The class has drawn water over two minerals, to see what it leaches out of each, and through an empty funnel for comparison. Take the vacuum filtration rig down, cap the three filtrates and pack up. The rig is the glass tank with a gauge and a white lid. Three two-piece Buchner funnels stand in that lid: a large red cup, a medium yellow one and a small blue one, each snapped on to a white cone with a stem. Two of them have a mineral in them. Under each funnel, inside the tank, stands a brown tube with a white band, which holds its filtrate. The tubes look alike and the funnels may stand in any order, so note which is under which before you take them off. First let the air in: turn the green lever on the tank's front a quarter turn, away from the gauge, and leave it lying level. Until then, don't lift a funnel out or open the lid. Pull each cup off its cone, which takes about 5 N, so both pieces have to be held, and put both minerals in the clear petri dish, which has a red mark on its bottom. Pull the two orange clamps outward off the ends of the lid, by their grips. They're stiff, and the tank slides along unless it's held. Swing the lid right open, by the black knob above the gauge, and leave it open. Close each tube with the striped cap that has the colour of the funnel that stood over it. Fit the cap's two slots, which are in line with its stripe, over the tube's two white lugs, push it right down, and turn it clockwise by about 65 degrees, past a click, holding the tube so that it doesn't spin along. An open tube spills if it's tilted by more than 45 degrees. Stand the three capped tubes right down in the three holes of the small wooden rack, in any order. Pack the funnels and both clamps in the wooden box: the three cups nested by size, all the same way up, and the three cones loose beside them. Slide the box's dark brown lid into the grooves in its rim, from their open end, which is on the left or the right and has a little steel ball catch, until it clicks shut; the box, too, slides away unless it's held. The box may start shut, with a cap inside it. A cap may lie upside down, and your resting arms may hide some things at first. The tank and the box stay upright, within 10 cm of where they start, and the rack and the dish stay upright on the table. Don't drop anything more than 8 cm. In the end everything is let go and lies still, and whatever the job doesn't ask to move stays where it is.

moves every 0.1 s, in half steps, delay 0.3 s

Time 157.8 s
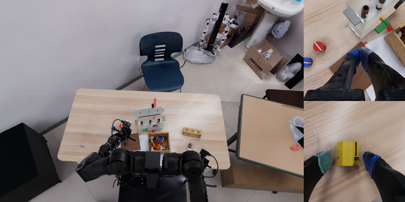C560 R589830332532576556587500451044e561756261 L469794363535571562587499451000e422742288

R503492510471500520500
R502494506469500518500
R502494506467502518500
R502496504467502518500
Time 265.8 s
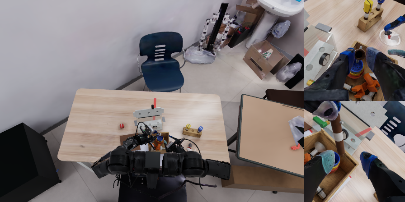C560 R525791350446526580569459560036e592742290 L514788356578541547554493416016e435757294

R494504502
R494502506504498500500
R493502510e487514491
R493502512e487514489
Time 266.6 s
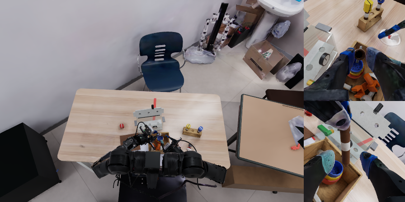C560 R520792350442519579567455560036e588748287 L514788356578541547554493416016e435757294

R504504502
R502504502
hold
hold
hold
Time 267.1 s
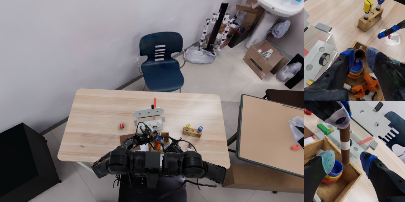C560 R520792351442520579567455560036e588748286 L514788356578541547554493416016e435757294

hold
R492506508500500502500 L500500502498492498490
R487514517498500506500 L498500502494486496490
R483514525 L500500500492482494490
R485508527 L504494500492482492490
R487504523502500502500 L504494500492484492490
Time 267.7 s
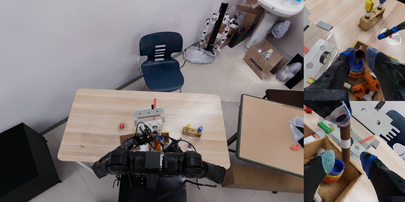C560 R520794351442521579567456560036e587749287 L513789356577542549556492418016e436757293

R491504517 L504494500494486494490
R493504514500500502500 L502494502496488494490
R495500510 L504494500498492496490
R495500510 L502496502494484494490
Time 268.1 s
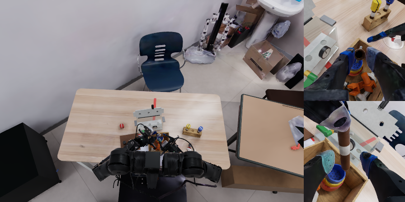C560 R517796355442519579568458560036e583753289 L513789355572543555565487425016e437758290

R493500512 L502496502490476493490
R491500513 L502496500490478493490
R494498508 L502494502494482492490
R496498506 L500494504494482494490
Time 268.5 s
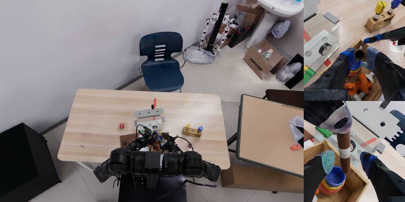C560 R516797357441519579568458561036e582754290 L513789355567544560572482433016e439759288

R498498504502500500470 L502494502496488496490
R498498504502500500470 L504494502
R500498504502500500483 L502496502
R502498504500500500490
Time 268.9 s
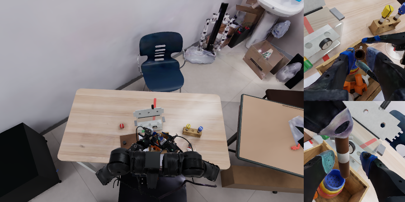C560 R515797358442519579568459560030e581755290 L513789355560546565579477443016e442760285

R502498504500500500490
R502498504500500502490
hold
hold
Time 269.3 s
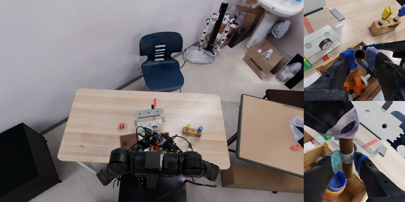C560 R514797358441519578567459561017e581755290 L513789355560545566580476444016e443761285

hold
hold
L500498500500500498524
L500498500500500500524
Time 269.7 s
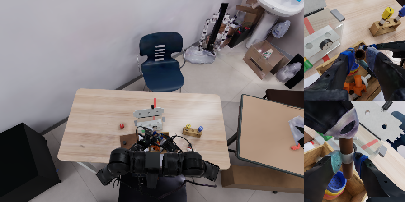C560 R514797358440519578567459561017e581755291 L513789356560545566580477444016e443761285

L498500500500500500517
R498500496
hold
hold
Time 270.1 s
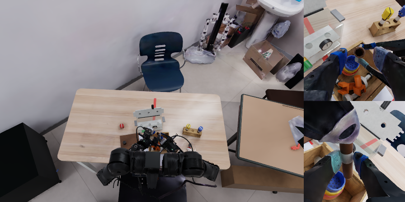C560 R515797359441519579568460561017e581755291 L513789356560545566580476444038e443761285

hold
L496492498
L492482496
L474470499496498502500
L454468505490494505500
L439474519488488507500
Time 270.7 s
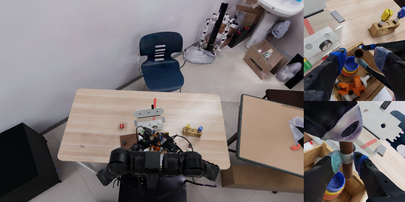C560 R515797359441519579568459561017e581755291 L513787355560544567579476444039e442760285

L431486526484486509500
L435494526485488511500
L436494532487488511506
L434494534482486509506
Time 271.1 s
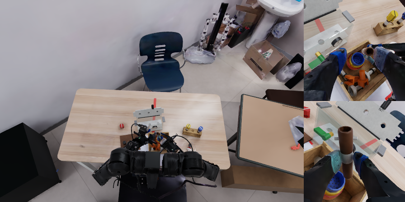C560 R515797359441519579568459561017e581755291 L504783357555552565583474451039e438758285

L428496536483484511500
L428496538485486511500
L426500536483486511500
L424498536483484513500
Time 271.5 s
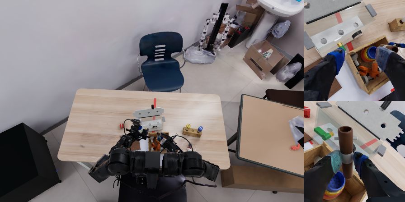C560 R515797358441519578568459561017e581755291 L491783362546564562589473462044e434755289

L426498536483482513500
L426498538483484511500
L426498538483484511500
L428512536481482511500
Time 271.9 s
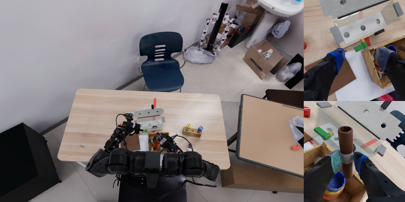C560 R515797358441519578568459561017e581755291 L477783368535575556594476475044e430752295

L436528532479482511500
L449530523480486509500
L461542518483486511500
L467556516481484511500
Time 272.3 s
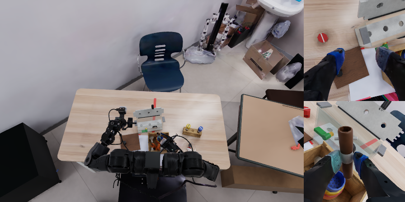C560 R515797358441519578568459561017e581755291 L464785374523584549597480488044e429750301

L471566512479486511500
L471566514481486511500
L471568514481486511500
L473566512481486511500
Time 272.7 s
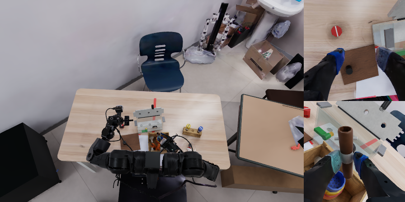C560 R515797358441519578568459561017e581755291 L456794377513591538599486501044e431751307

L482542509488492509500
L486532509492494506500
L485534511492494506500
L484536507490494507500
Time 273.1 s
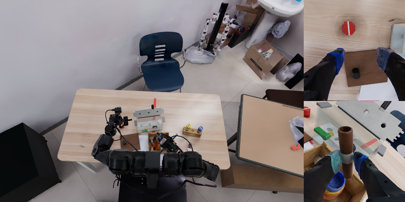C560 R515797358441519578568459561017e581755291 L451807379504596526599493512044e436753313

L488528507494496506500
L488522507496496506500
L490518507496498504500
L494510504
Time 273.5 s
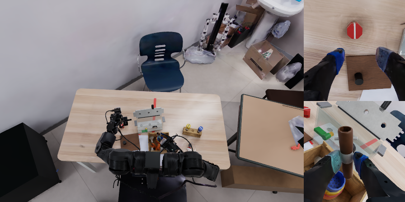C560 R515797358441519578568459561017e581755291 L449813380501598521598496517044e439754317

L494508506498500504500
L494512504
L494514504498500504500
L494514504
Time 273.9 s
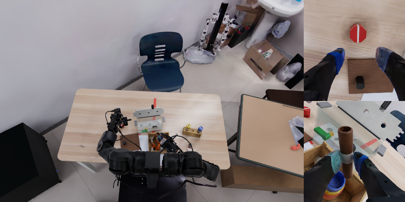C560 R515797358441519578568459561017e581755291 L448816380499598518598497519044e441754319

L496508504
L496502504
L496500504
L496500502
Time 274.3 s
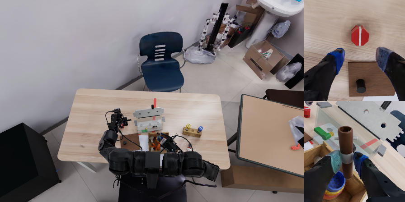C560 R515797358441519578568459561017e581755291 L447819381498599517598498520044e443754320

L496498502
L496500502
hold
hold
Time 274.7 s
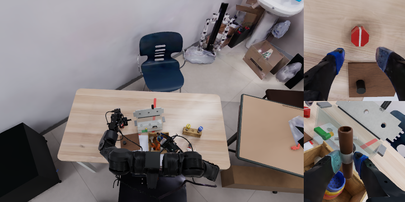C560 R515797358441519578568459561017e581755291 L447819381498599517598498520044e443754321

hold
hold
L502510502
L504522504500502500500
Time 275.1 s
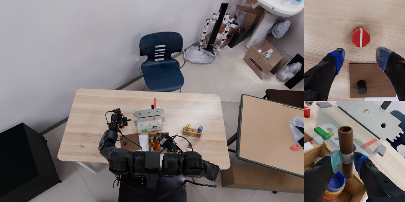C560 R515797358441519578568459561017e581755291 L447819381497598517598499519044e443754321

L506528502
L504526502
L500520502
L500516502498502500500
L500516502
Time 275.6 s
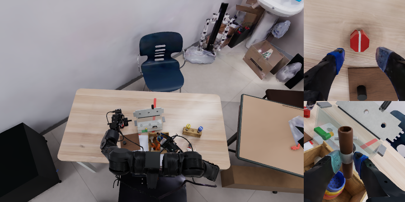C560 R515797358441519578568459561017e581755291 L448823382498598518598499518044e445754322

L500510502
L500510502
L500512502
L500510500
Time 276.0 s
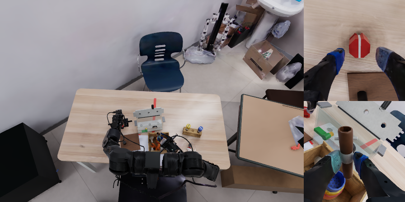C560 R515797358441519578568459561017e581755291 L448827382498599517599499517044e448754324

L498506500
hold
L500500500500500500470
L502500500500500500470
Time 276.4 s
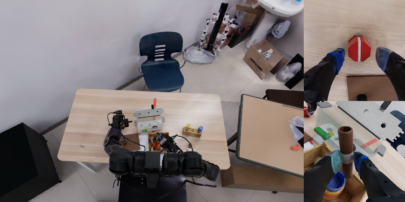C560 R515797358441519578568459561017e581755291 L448829382498599517599499517044e449754326

L500500500500500500482
L500502498500500500486
L500500500500500500486
L500500500500500502486
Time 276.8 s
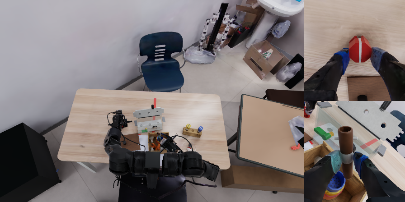C560 R515797358441519578568459561017e581755291 L447829383498599517599499517029e449754326

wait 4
R498494502504504498490 L500490500
R498488502506506496490 L500478500
R496486500504506496490 L504456496502504498490
R494482500506506496490 L502436492504508498490
